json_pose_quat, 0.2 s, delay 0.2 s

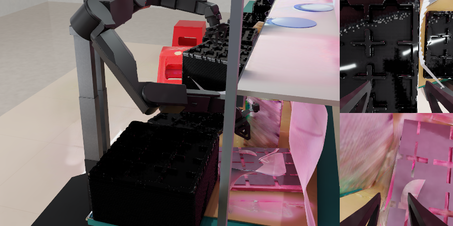R 711 -90 80, 50 20 -85, 38 -93 0, 39. L 496 504 292, 31 -12 -94, -30 -95 2, 79. Base. Camera 801 -1640 899, -23 87 -43, 97 26 0
{"right": {"position": [0.711, -0.090, 0.080], "rotation": [0.053, -0.943, -0.184, -0.273], "gripper": 0.039}, "left": {"position": [0.496, 0.504, 0.292], "rotation": [0.037, 0.975, -0.150, 0.162], "gripper": 0.079}, "base": [0.000, 0.000, 0.000]}

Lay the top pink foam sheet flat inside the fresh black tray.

{"right": {"position": [0.711, -0.090, 0.081], "rotation": [0.054, -0.943, -0.184, -0.273]}, "left": {"gripper": 0.080}, "base": [0.014, -0.001, 0.000]}
